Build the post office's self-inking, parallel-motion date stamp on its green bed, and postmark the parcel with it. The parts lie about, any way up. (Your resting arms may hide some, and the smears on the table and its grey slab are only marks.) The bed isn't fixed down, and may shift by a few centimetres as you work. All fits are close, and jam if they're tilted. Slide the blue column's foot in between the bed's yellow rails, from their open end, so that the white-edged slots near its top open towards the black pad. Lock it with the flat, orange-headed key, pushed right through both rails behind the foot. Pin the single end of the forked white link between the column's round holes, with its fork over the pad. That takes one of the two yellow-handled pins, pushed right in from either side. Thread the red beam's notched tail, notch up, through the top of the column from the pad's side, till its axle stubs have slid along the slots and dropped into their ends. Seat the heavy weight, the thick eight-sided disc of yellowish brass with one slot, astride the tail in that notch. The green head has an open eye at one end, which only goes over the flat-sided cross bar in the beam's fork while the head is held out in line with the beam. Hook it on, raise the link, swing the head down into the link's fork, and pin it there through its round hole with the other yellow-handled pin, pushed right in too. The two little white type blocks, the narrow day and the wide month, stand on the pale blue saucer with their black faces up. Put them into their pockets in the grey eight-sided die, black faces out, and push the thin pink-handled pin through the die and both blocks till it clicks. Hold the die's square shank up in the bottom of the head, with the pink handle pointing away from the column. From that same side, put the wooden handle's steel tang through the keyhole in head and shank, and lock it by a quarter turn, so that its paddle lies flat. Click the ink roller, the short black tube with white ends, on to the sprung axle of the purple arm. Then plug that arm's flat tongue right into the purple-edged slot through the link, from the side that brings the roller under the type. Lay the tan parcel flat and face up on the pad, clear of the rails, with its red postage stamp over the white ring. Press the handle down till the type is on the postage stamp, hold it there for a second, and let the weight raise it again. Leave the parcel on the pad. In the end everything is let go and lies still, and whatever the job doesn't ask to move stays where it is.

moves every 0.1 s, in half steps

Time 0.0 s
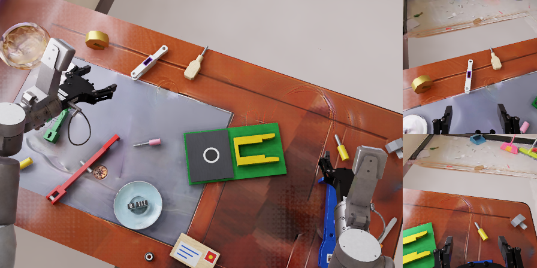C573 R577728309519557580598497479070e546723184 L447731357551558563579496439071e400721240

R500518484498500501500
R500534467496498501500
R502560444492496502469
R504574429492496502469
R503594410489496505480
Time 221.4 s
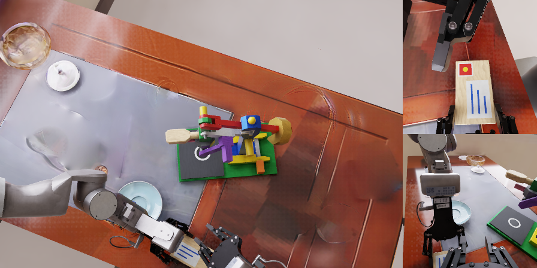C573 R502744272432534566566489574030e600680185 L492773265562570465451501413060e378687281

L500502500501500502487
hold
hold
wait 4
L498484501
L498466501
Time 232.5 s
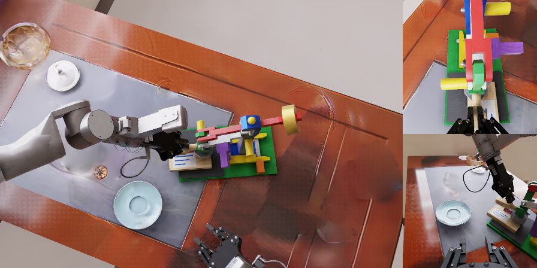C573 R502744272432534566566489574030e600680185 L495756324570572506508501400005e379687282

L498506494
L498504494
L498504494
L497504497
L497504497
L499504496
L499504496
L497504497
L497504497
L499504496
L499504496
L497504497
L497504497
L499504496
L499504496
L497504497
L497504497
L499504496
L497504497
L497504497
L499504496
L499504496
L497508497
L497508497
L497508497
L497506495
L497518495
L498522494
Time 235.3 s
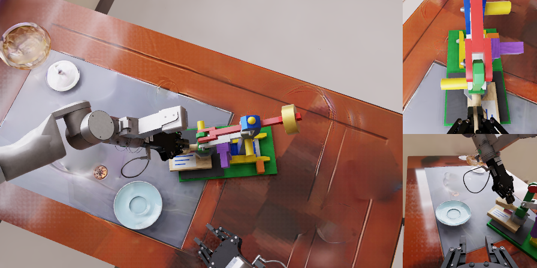C573 R502744272432534566566489574030e600680185 L495756324570571506507501400005e379688282

L497520495
L494518493
L492518494
L492518494
L492518494
L492518494
L492516494
L492516492
L492516492
L492514494
L492514494
L492514494
L492514494
L492514492
L492514494
L492514494
L500500500500500500500
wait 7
L492492494
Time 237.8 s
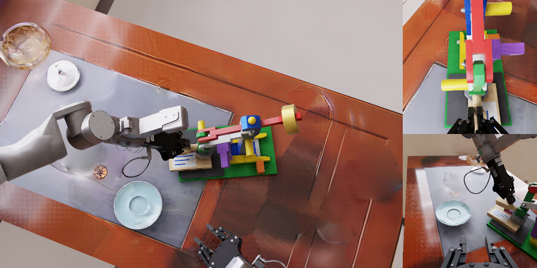C573 R502744272432534566566489574030e600680185 L495756324570571506507501400004e379687282

L482482488497500503500
L481472491
L487464497
L492460500
L494458500
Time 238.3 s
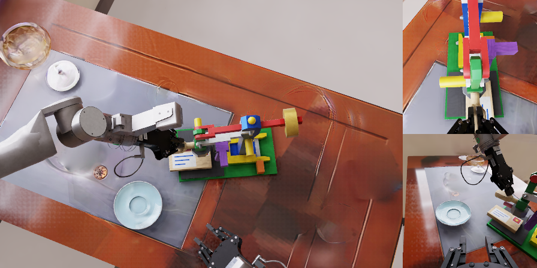C573 R502744272432534566566489574030e600680185 L492749323569572505508500400004e376684281

L498458501
L500458500
L504458499
L506456500
L511458501
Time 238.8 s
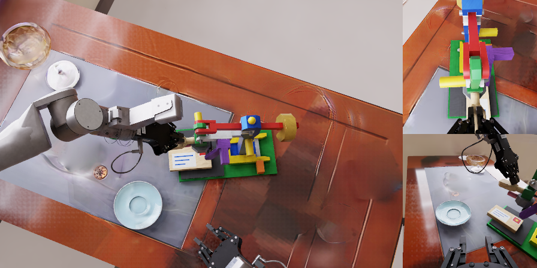C573 R502744272432534566566489574030e600680185 L493739323569572505508500400004e375681282

L513458503
L513456501
L512452499
L493440498e493492496
L477428498e478480487
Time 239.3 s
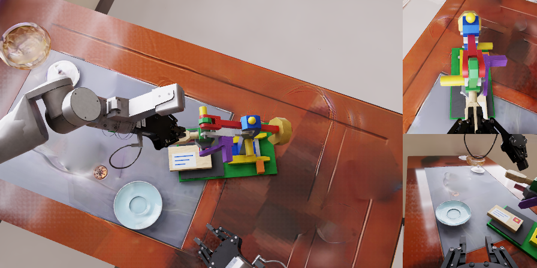C573 R502744272432534566566489574030e600680185 L493727322569572504507499400004e374678282

L454418500
L441414497
L461444502
L488478503
L501496498
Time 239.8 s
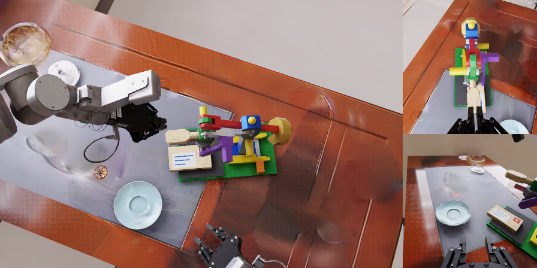C573 R502744272432534566566489574030e600680185 L484715322569572505508500400004e368670278

L501496498
L499496498
hold
L502496499
L501496498
L501496498
L502496499
L502496499
L502496499
L502496499
L502496499
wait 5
L495518497501500489500
L491536496503500479500
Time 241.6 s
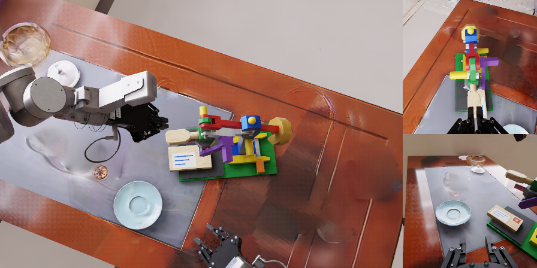C573 R502744272432534566566489574030e600680185 L485715322574566506507501400004e366670276

L475570492500498469540
L470590489500498461540
L459614486499498457540
L457622485499498451530
L484624488498498453518
